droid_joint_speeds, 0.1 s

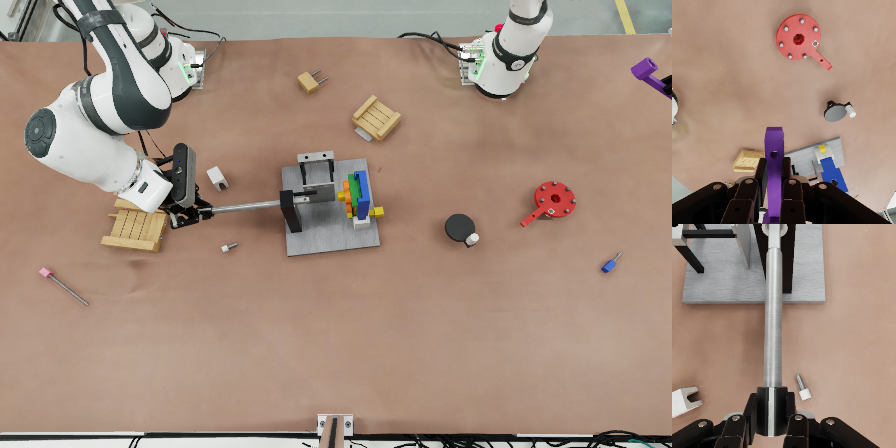R joints 11 9 8 -126 26 136 -97, 514 -291 175, -4 33 -94, 99 12 0, 26. L joints -8 -28 39 -130 -14 92 -48, 348 652 380, 3 -56 -83, 97 -18 16, 16. Camera 827 30 932, -34 -2 -94, 0 100 -2

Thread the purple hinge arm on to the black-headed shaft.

[0.00, 0.00, 0.00, 0.00, 0.00, 0.00, 0.00, 1.00, 0.01, -0.07, -0.14, -0.17, -0.23, 0.13, -0.36, 1.00]
